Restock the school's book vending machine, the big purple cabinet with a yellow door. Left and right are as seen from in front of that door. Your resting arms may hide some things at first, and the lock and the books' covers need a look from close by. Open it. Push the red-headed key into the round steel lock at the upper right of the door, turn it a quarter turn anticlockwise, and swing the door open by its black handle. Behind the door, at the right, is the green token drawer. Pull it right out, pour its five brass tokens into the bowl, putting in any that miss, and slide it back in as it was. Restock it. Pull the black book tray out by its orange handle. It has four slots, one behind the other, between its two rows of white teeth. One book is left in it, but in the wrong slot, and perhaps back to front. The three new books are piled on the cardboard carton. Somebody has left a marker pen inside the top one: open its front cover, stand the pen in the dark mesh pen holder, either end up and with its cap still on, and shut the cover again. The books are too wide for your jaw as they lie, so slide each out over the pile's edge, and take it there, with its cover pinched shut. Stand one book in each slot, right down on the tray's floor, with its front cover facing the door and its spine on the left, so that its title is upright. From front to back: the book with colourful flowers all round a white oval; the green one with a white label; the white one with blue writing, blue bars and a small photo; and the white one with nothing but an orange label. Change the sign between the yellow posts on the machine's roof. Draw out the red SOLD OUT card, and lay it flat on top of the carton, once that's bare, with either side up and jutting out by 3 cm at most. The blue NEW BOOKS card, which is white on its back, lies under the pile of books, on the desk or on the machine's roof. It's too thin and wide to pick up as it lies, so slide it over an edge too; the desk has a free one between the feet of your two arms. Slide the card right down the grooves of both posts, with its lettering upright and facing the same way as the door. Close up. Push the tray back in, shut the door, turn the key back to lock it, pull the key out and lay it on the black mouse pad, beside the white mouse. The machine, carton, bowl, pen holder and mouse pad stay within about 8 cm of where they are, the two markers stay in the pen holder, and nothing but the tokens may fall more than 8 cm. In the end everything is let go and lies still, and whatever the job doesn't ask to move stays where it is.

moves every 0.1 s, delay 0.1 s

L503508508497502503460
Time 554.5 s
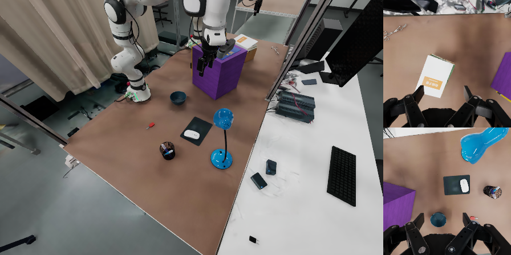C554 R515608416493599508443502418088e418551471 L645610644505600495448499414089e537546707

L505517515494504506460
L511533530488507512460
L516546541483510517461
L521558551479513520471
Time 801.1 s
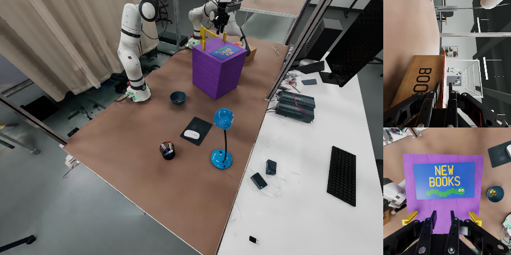C554 R548604533499600500424500435036e436562507 L620685649512500599499400500025e564611652

L488500492
L483500488
L479500486
L480499487
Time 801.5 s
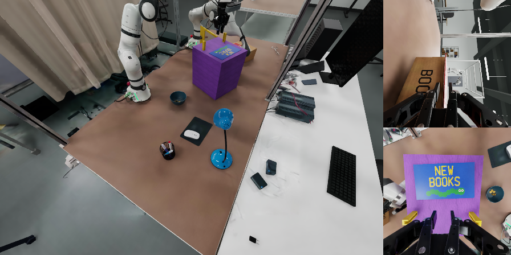C554 R548604533499600500424500435036e436562507 L617685647512501599501400501025e563611651

L482499489
L487498494
L492498498
L494498501502498499476
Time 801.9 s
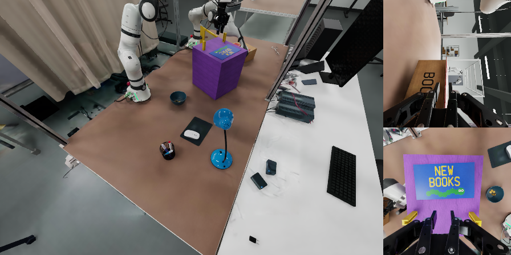C554 R548604533499600500424500435036e436562507 L613686644513501599501400501025e561611649

L495498501501498499476
L495498501501498499479
L496498501502498499489
L500498504
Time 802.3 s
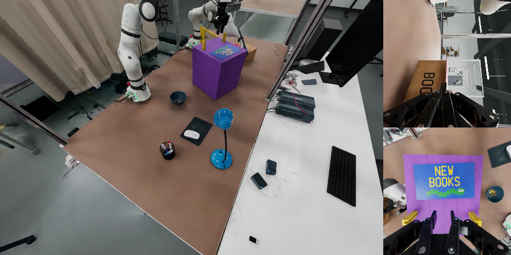C554 R548604533499600500424500435036e436562507 L613685644513501599500400501001e561611649

L504500506
L508501507
L512501509
L514500509
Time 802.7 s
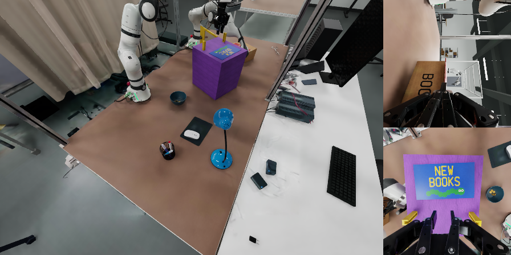C554 R548604533499600500424500435036e436562507 L613685645511500599500400500000e562612650

L516500509
L517500509
L518500509
L518500508499503500500
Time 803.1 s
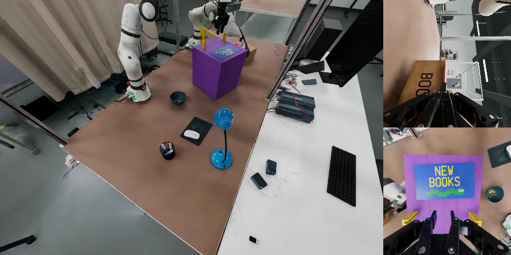C554 R548604533499600500424500435036e436562507 L615685648509499600499400499000e563612651

L519500508499504501500
L516501506499504501500
L514501504499504501500
L512501502499504501500
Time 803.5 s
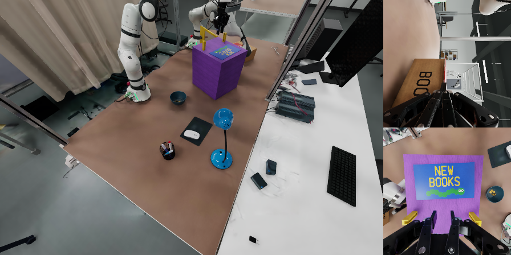C554 R548604533499600500424500435036e436562507 L617685650508499600499400499000e565612652

L512501501499505501500
L511501501499505501500
L511501501499505501500
L509500502500504502500
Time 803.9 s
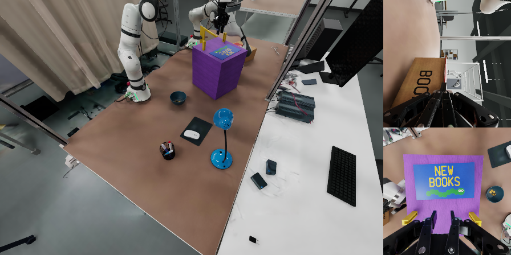C554 R548604533499600500424500435036e436562507 L619686650509500600498400500000e565612652

L506498503500503502500
L504497502
L502496502
L500496501
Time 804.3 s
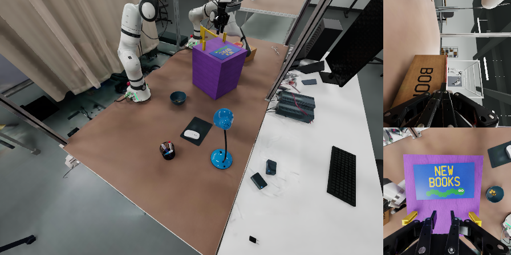C554 R548604533499600500424500435036e436562507 L620686650512500599500400500000e565611652

L500497500
hold
hold
L499502500
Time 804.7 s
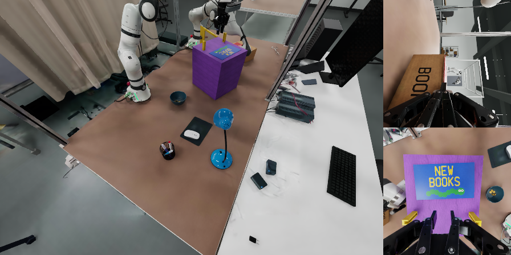C554 R548604533499600500424500435036e436562507 L621685650512500599500400500000e565610652

L499502500
L499502500
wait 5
R500511500
R499523500500499500500
R497541500
R493553500500498500500
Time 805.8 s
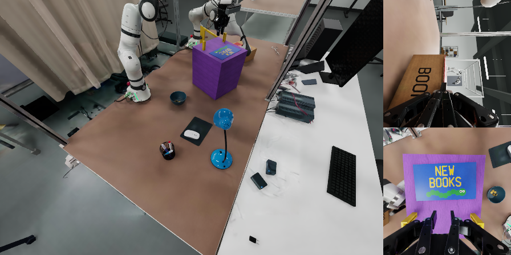C554 R549608533500600500424500435036e436561507 L621685650512500599500400500000e565610652

R491551499
R489544498
R489530497
R490519497
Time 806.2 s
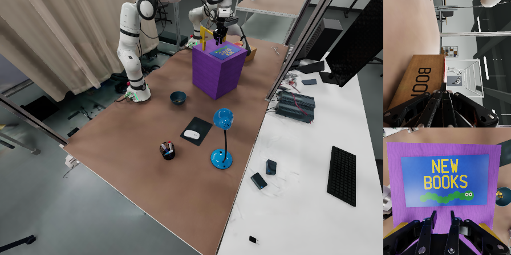C554 R549624534499600499424499435036e433559508 L621685650512500599500400500000e565610652

R492507498
R494500498
R496496498
R497496498
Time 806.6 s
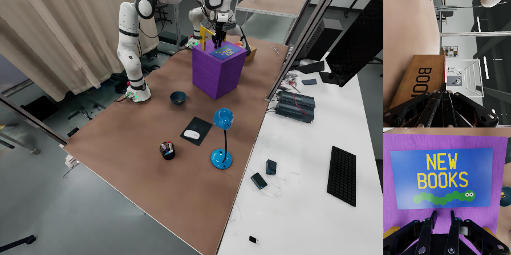C554 R548628534499600499424499435036e431558507 L621685650512500599500400500000e565610652

R498497499
R499500499
R499502500
R500504500
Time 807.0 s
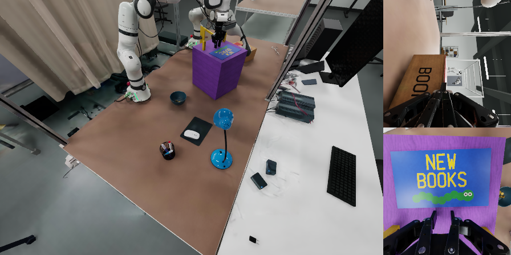C554 R547627533500600500424500435036e431557506 L621685650512500599500400500000e565610652

R500504500
R500504500
hold
hold
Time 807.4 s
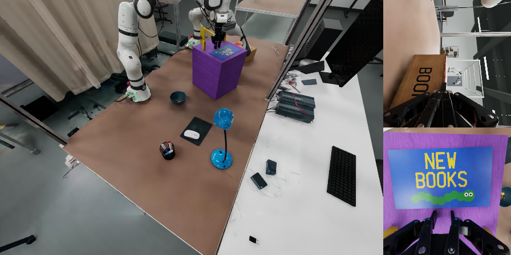C554 R547629533500600500424500435036e430557506 L621685650512500599500400500000e565610652

hold
hold
R502500498
R503500497
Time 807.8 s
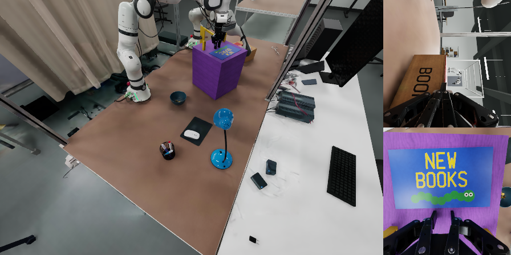C554 R547629533500600500425500434036e430557506 L621685650512500599500400500000e565610652

R504500496
R506500494
R508500492
R510500490
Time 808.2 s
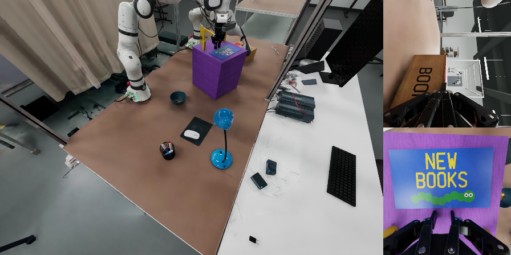C554 R547629533500600500425500434036e430557506 L621685650512500599500400500000e565610652

R511501490
R512501490
R514501491
R515501491
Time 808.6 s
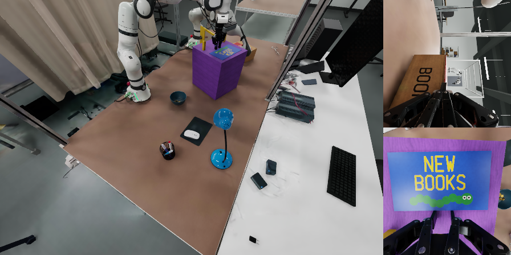C554 R548629530500600500425500434036e430557506 L621685650512500599500400500000e565610652

R516501491
R518501491
R519501491
R519502492
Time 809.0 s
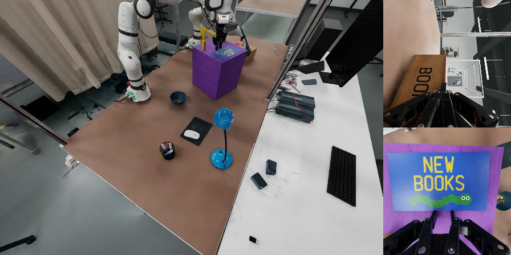C554 R549628528500600500425500434036e431557505 L621685650512500599500400500000e565610652

R518502492
R518503493
R517503493
R517503493
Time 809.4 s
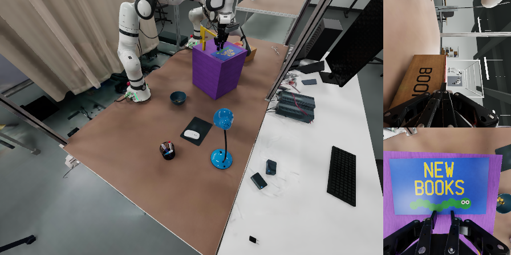C554 R552628525501600499425500434036e432558505 L621686650512500599500400500000e565610652

R516504494
R515504494
R514504494502500502500
R514504495502500503500
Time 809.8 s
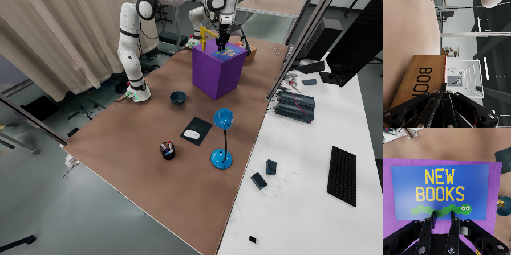C554 R554628523502600498425501434036e434559505 L621686650512500599500400500000e565610652

R514504495502500503500
R514504495502500503500
R514504496502500503500
R513504497502501503500
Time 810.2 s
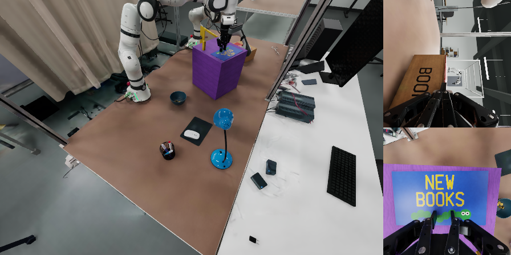C554 R556628520502600498426501433036e436560505 L621685650512500599500400500000e565610652

R511504499502501503500
R509504501502500502500
R508504502502500502500
R507504503502500502500
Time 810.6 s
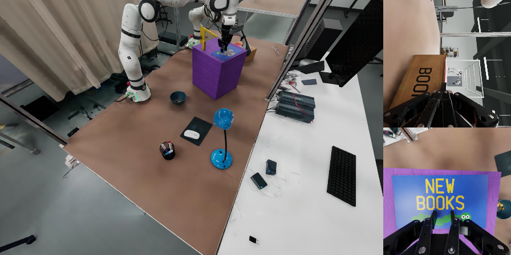C554 R558628519502600498425500433036e437562504 L620685650512500599500400500000e565610652

R507504503502500502500
R507504503502500502500
R507503503502500502500
R507503503
